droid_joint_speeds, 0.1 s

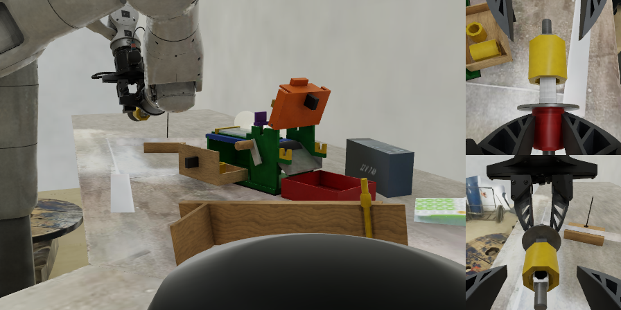R joints 25 -52 -45 -121 89 -18 15, 299 120 170, -3 96 -28, 100 3 -1, 64. L joints -89 -45 101 -121 -72 -1 -55, 296 213 163, 2 -51 -86, -100 -3 0, 26. Camera 49 -1060 294, 37 91 -19, 93 -37 0

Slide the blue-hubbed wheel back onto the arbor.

[0.02, 0.04, -0.02, 0.00, 0.00, 0.00, 0.04, 0.27, 0.00, 0.00, 0.00, 0.00, 0.00, 0.00, 0.00, 0.86]
